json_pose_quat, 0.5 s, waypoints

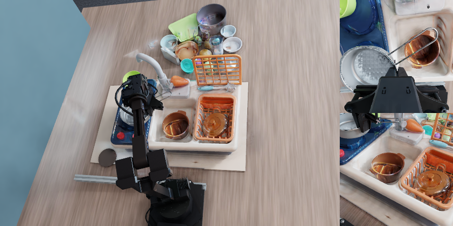R 235 77 193, 1 10 -100, -14 -99 -10, 7. Camera -206 -242 976, 47 27 -84, 12 -96 -25
{"arm": {"position": [0.235, 0.077, 0.193], "rotation": [0.050, -0.996, 0.071, -0.001], "gripper": 0.007}}

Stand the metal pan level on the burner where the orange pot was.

{"arm": {"position": [0.237, 0.102, 0.180], "rotation": [0.054, -0.995, 0.080, -0.007], "gripper": 0.000}}
